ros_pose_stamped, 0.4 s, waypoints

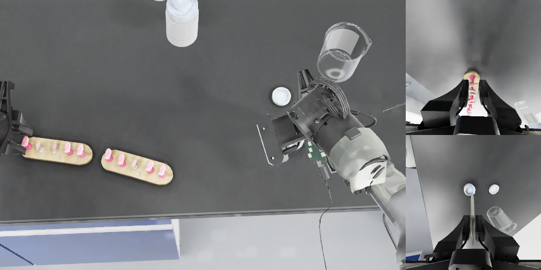R 372 -194 104, 30 -21 -93, 93 28 23, 7. L 390 306 37, 7 -32 -94, 97 -18 13, 17. Camera 11 13 1044, 35 -2 -94, -5 -100 0
right_pose: {position: {x: 0.3718, y: -0.1938, z: 0.1041}, orientation: {x: 0.599, y: 0.779, z: 0.007, w: 0.186}}
right_gripper: {position: 0.0068}
left_pose: {position: {x: 0.3902, y: 0.3059, z: 0.0371}, orientation: {x: 0.766, y: 0.621, z: -0.076, w: 0.148}}
left_gripper: {position: 0.0173}

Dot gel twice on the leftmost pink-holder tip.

right_pose: {position: {x: 0.3720, y: -0.1940, z: 0.0990}, orientation: {x: 0.599, y: 0.779, z: 0.007, w: 0.186}}
right_gripper: {position: 0.0000}
left_pose: {position: {x: 0.3902, y: 0.3059, z: 0.0367}, orientation: {x: 0.766, y: 0.621, z: -0.076, w: 0.148}}
left_gripper: {position: 0.0340}
